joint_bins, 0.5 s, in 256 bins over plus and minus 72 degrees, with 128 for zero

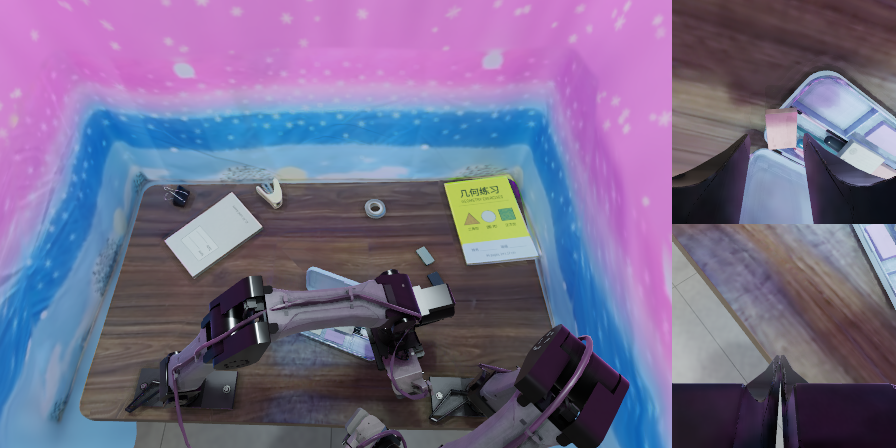R joints 133 86 38 -29 63 72, -64 -42 57, 58 68 -45, 77 -63 5, 0. L joints -75 126 106 -67 12 88, 110 -113 53, -18 -9 -98, -29 96 -4, 39. Camera -90 -18 891, 49 2 -87, 3 -100 -1

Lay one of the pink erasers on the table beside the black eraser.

128 128 128 128 128 128 0 129 133 128 129 128 127 116
